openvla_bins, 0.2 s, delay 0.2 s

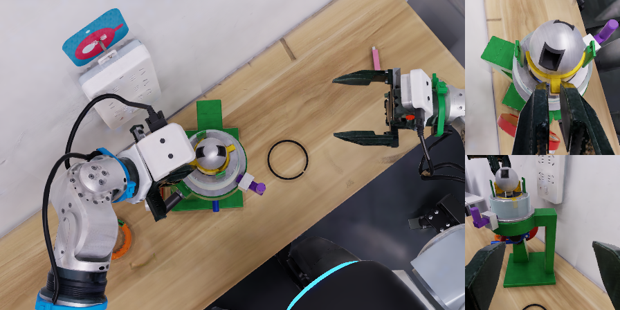R 152 -64 835, -100 0 4, 1 -98 21, 69. L -60 13 803, 64 -14 76, 43 88 -20, 7. Camera 1050, 0 -21 -98

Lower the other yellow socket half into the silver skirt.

128 128 128 128 128 128 223 127 128 129 129 131 129 0
